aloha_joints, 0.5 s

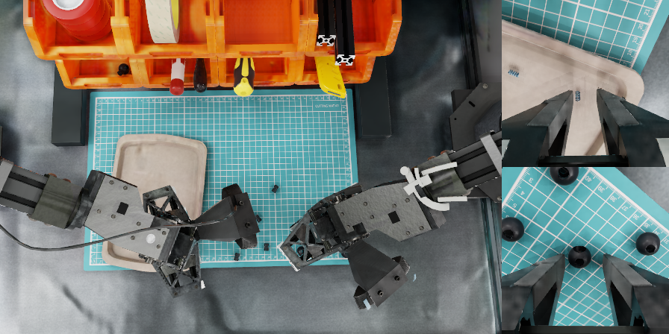R joints 22 15 27 0 47 -104, -134 -136 20, 0 1 -100, -60 80 1, 27. L joints -21 22 13 1 56 -38, -151 85 28, 0 0 -100, -96 -28 0, 15. Camera -176 -5 800, 18 -4 -98, -3 -100 3
[-0.375, 0.392, 0.220, 0.012, 0.970, -0.672, 0.26, 0.389, 0.262, 0.476, -0.001, 0.826, -1.818, 0.48]

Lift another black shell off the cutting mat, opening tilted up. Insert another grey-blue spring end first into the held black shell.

[-0.372, 0.403, 0.229, 0.011, 0.969, -0.676, 0.28, 0.389, 0.266, 0.490, -0.005, 0.822, -1.812, 0.50]
